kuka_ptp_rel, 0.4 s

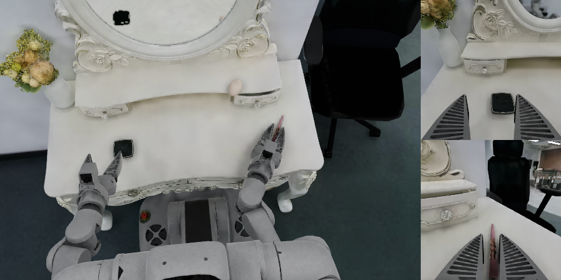R joints -100 -10 -14 -112 16 -4 -45, 478 -318 15, 82 -45 -35, -48 -87 -1, 29. L joints 123 18 -16 -159 -35 48 18, 396 274 125, 83 0 -56, 0 -100 0, 89. Camera -18 -42 1237, 37 -2 -93, -10 -100 -1

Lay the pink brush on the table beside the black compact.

R: PTP_REL {A1 -0.18, A2 1.75, A3 0.95, A4 0.60, A5 -1.55, A6 0.24, A7 1.68}
R: GRIP(0.0)
L: GRIP(90.4)
